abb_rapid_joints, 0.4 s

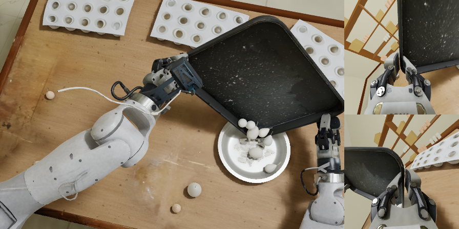R joints -86 -78 106 -67 -31 -38 9, 554 -339 160, 97 19 14, 23 -61 -76, 7. L joints 69 -66 -47 -109 98 6 -38, 545 53 340, 93 -34 -16, -37 -70 -61, 7. Camera 140 -14 1111, 33 7 -94, 22 -97 0
T_ROB_R: MoveAbsJ [-86.4,-77.7,106.1,-66.6,-31.1,-38.2,9.5], vmax, fine, tool0;
T_ROB_R: g_MoveTo 6.6;
T_ROB_L: MoveAbsJ [68.5,-66.0,-46.6,-109.0,97.6,6.4,-37.8], vmax, fine, tool0;
T_ROB_L: g_MoveTo 7.4;

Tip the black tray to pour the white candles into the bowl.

T_ROB_R: MoveAbsJ [-87.1,-78.0,106.6,-65.0,-31.7,-43.3,5.8], vmax, fine, tool0;
T_ROB_R: g_MoveTo 0.0;
T_ROB_L: MoveAbsJ [71.9,-64.1,-44.4,-113.6,103.4,10.1,-37.5], vmax, fine, tool0;
T_ROB_L: g_MoveTo 0.0;
